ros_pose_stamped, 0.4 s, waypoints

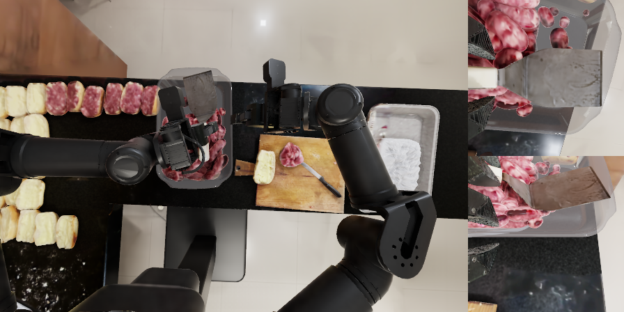R 484 -188 144, 8 43 -90, 5 -90 -43, 23. L 465 -72 136, 38 -7 -92, 22 -96 16, 49. Camera 336 -182 803, 5 1 -100, 4 -100 0
right_pose: {position: {x: 0.4843, y: -0.1881, z: 0.1441}, orientation: {x: -0.974, y: -0.018, z: -0.045, w: 0.221}}
right_gripper: {position: 0.0234}
left_pose: {position: {x: 0.4650, y: -0.0717, z: 0.1360}, orientation: {x: 0.973, y: 0.124, z: 0.186, w: 0.058}}
left_gripper: {position: 0.0494}

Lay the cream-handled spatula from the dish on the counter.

right_pose: {position: {x: 0.4842, y: -0.1881, z: 0.1442}, orientation: {x: -0.974, y: -0.017, z: -0.045, w: 0.221}}
right_gripper: {position: 0.0236}
left_pose: {position: {x: 0.4675, y: -0.0727, z: 0.1282}, orientation: {x: 0.973, y: 0.123, z: 0.185, w: 0.058}}
left_gripper: {position: 0.0505}
